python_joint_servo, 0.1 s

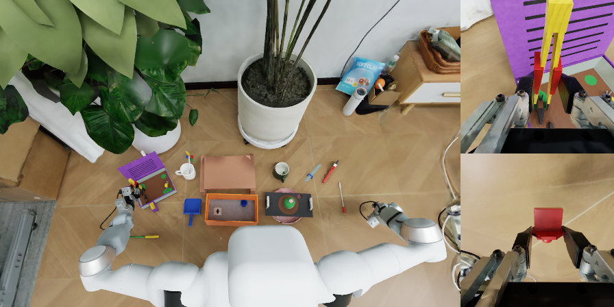R joints -8 20 -91 58 -32 -1 -10, 314 -753 85, 28 -40 -87, 82 57 0, 37. L joints 37 -25 46 -55 -93 -23 9, 508 603 137, 85 7 -52, 9 -100 2, 26. Camera 44 59 1506, 41 0 -91, -5 -100 -2
right.servo_j([-0.137, 0.343, -1.591, 1.014, -0.563, -0.014, -0.176])
right.gripper.move(0.037)
left.servo_j([0.639, -0.434, 0.800, -0.967, -1.618, -0.402, 0.155])
left.gripper.move(0.026)

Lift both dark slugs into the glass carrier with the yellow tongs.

right.gripper.move(0.000)
left.gripper.move(0.023)
